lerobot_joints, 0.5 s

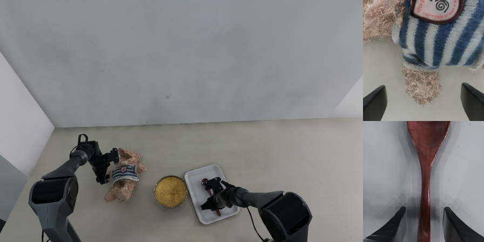R joints 27 91 -27 -10 14 18, 225 -190 23, 24 7 -97, 31 -95 1, 37. L joints 5 107 -70 0 54 75, 356 321 79, 4 0 -100, -94 -33 -4, 77. Camera -98 -16 927, 68 -3 -73, -4 -100 1
{"right_j1.pos": 27.4, "right_j2.pos": 90.9, "right_j3.pos": -26.5, "right_j4.pos": -9.6, "right_j5.pos": 14.4, "right_j6.pos": 17.6, "right_grip.pos": 37, "left_j1.pos": 4.6, "left_j2.pos": 106.9, "left_j3.pos": -70.1, "left_j4.pos": -0.2, "left_j5.pos": 54.2, "left_j6.pos": 75.3, "left_grip.pos": 77}

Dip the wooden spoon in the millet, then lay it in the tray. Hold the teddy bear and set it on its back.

{"right_j1.pos": 27.0, "right_j2.pos": 91.6, "right_j3.pos": -26.3, "right_j4.pos": -9.4, "right_j5.pos": 12.7, "right_j6.pos": 18.0, "right_grip.pos": 37, "left_j1.pos": 4.6, "left_j2.pos": 109.2, "left_j3.pos": -67.2, "left_j4.pos": -0.2, "left_j5.pos": 48.6, "left_j6.pos": 74.8, "left_grip.pos": 76}
